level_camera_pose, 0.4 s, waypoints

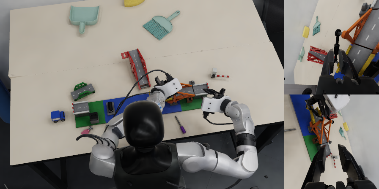R 237 1182 657, -58 45 68, 17 -76 63, 27. L 88 1237 738, 21 57 80, 50 64 -59, 11. Camera 1332, 0 87 49, 100 0 0
R559795414442545568517424563027 L522809434521557580550564441011

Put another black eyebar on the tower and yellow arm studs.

L522809433521557580550564441000
